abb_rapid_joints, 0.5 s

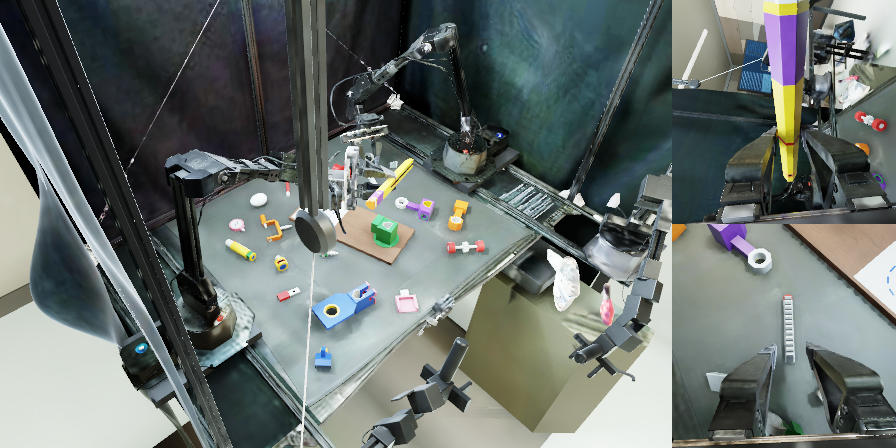R joints -61 20 25 35 79 -145, 177 -228 58, -67 27 -70, 38 93 -1, 30. L joints 11 7 27 73 -70 27, -109 -4 287, -80 -60 3, -14 15 -98, 21. Camera -682 661 1017, 54 -46 -71, -66 -75 0
T_ROB_R: MoveAbsJ [-60.8,19.9,25.2,35.2,79.3,-145.1], vmax, fine, tool0;
T_ROB_R: g_MoveTo 29.6;
T_ROB_L: MoveAbsJ [10.6,7.3,26.6,72.9,-69.6,26.7], vmax, fine, tool0;
T_ROB_L: g_MoveTo 21.4;

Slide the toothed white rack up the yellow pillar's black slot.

T_ROB_R: MoveAbsJ [-58.0,21.2,28.3,37.3,73.9,-146.4], vmax, fine, tool0;
T_ROB_R: g_MoveTo 29.2;
T_ROB_L: g_MoveTo 0.0;
